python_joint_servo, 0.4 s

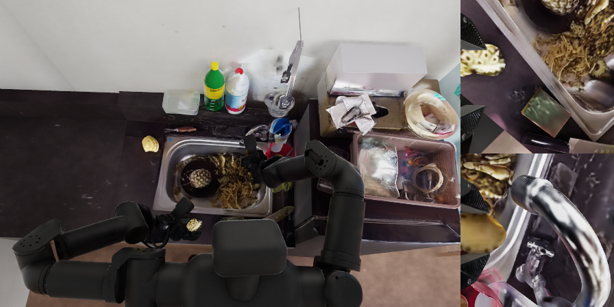R joints 81 -168 -34 -96 -136 -15 -40, 528 -61 78, 58 4 -82, 26 -96 14, 51. L joints -18 85 -58 -144 77 40 19, 194 176 96, 16 -39 -91, -70 -69 18, 69. Camera 34 34 1329, 37 0 -93, 3 -100 1
right.servo_j([1.415, -2.927, -0.593, -1.673, -2.367, -0.254, -0.699])
right.gripper.move(0.051)
left.servo_j([-0.309, 1.491, -1.017, -2.505, 1.352, 0.698, 0.335])
left.gripper.move(0.069)

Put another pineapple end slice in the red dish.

right.servo_j([1.034, -2.906, -0.439, -1.907, -2.607, -0.177, -0.627])
right.gripper.move(0.048)
left.gripper.move(0.070)
